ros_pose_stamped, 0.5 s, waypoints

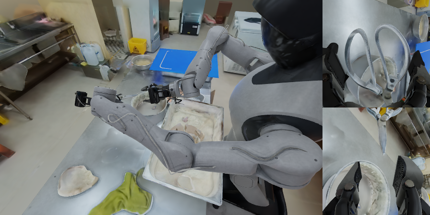R 535 46 281, 91 28 -31, 42 -58 70, 50. L 716 128 267, 59 -51 -63, 12 -71 69, 95. Camera 252 495 773, 25 -62 -75, -93 -38 0
right_pose: {position: {x: 0.5345, y: 0.0462, z: 0.2809}, orientation: {x: 0.685, y: 0.433, z: 0.566, w: 0.151}}
right_gripper: {position: 0.0499}
left_pose: {position: {x: 0.7160, y: 0.1284, z: 0.2674}, orientation: {x: 0.886, y: 0.169, z: 0.267, w: 0.340}}
left_gripper: {position: 0.0949}

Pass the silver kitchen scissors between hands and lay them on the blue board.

right_pose: {position: {x: 0.6024, y: 0.0734, z: 0.2778}, orientation: {x: 0.685, y: 0.433, z: 0.566, w: 0.151}}
right_gripper: {position: 0.0503}
left_pose: {position: {x: 0.7159, y: 0.1268, z: 0.2682}, orientation: {x: 0.885, y: 0.167, z: 0.267, w: 0.342}}
left_gripper: {position: 0.0536}
